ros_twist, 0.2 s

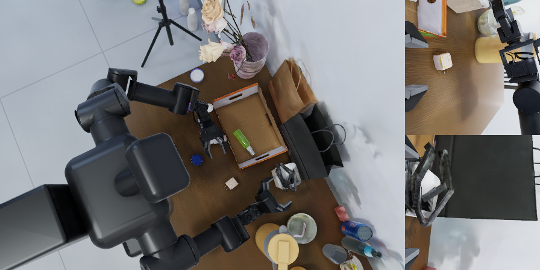R 456 -232 163, 95 14 -26, 14 -99 0, 107. L 278 12 113, -7 -90 -42, -100 8 0, 54. Camera 183 -98 1488, 5 15 -99, 90 -43 -2

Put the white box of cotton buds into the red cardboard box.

right_twist: {linear: {x: 0.000, y: 0.000, z: 0.000}, angular: {x: 0.00, y: 0.00, z: 0.00}}
right_gripper: {position: 0.106}
left_twist: {linear: {x: -0.144, y: 0.006, z: -0.009}, angular: {x: -0.07, y: 0.01, z: -0.25}}
left_gripper: {position: 0.096}
